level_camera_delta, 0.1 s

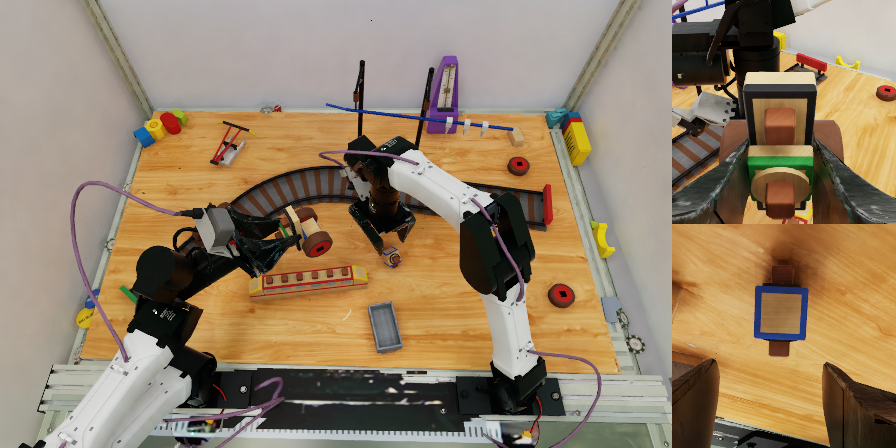R 94 875 474, -2 100 -2, 86 3 52, 55. L -93 647 378, 85 -23 47, 48 -2 -88, 31. Camera 953, -2 86 51, 100 2 0

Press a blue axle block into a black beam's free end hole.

R502505503499503498501 L499493502503498497488
